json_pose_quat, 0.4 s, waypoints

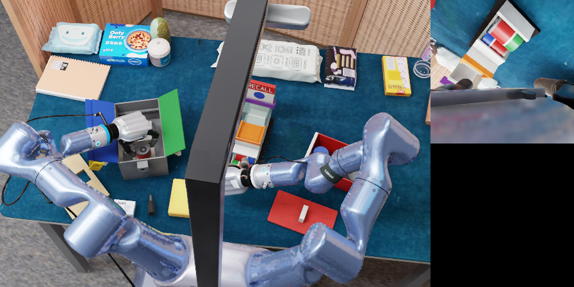R 311 5 155, 72 -5 -69, -37 82 -44, 75, tips -23 60 137, -29 152 136, -29 83 76, -47 87 73, -63 88 64. L 366 272 87, -31 -27 -91, 67 -74 -1, 46, tips 33 77 135, 38 141 134, 36 85 76, 53 87 71, 71 91 66. Camera -339 -48 1463, 48 7 -87, 15 -99 0
{"right": {"position": [0.311, 0.005, 0.155], "rotation": [0.370, -0.267, 0.879, -0.139], "gripper": 0.075, "thumb": [-0.023, 0.060, 0.137], "index": [-0.029, 0.152, 0.136], "middle": [-0.029, 0.083, 0.076], "ring": [-0.047, 0.087, 0.073], "little": [-0.063, 0.088, 0.064]}, "left": {"position": [0.366, 0.272, 0.087], "rotation": [0.073, 0.912, 0.351, -0.197], "gripper": 0.046, "thumb": [0.033, 0.077, 0.135], "index": [0.038, 0.141, 0.134], "middle": [0.036, 0.085, 0.076], "ring": [0.053, 0.087, 0.071], "little": [0.071, 0.091, 0.066]}}

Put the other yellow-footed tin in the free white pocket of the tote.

{"right": {"position": [0.312, -0.008, 0.136], "rotation": [0.313, -0.134, 0.936, -0.093], "gripper": 0.082, "thumb": [-0.023, 0.061, 0.137], "index": [-0.029, 0.151, 0.136]}, "left": {"rotation": [0.071, 0.913, 0.352, -0.195], "gripper": 0.020, "index": [0.038, 0.142, 0.134]}}
